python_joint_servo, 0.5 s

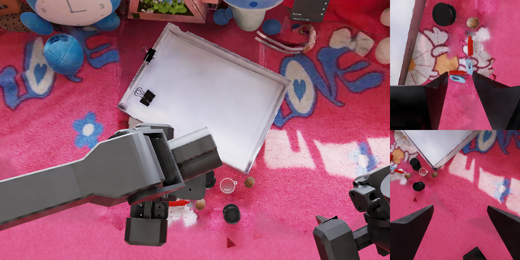R joints -24 49 45 -63 0 16, 140 -260 138, 28 25 -92, 44 -89 -11, 86. L joints 1 115 88 -64 0 25, 163 46 66, 0 1 -100, -100 -1 0, 39. Camera 111 -28 698, 24 2 -97, 6 -100 0
right.servo_j([-0.413, 0.853, 0.777, -1.103, -0.007, 0.278])
right.gripper.move(0.086)
left.servo_j([0.017, 2.002, 1.542, -1.118, -0.006, 0.440])
left.gripper.move(0.039)

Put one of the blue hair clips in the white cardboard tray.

left.servo_j([-0.042, 1.966, 1.466, -1.077, -0.006, 0.334])
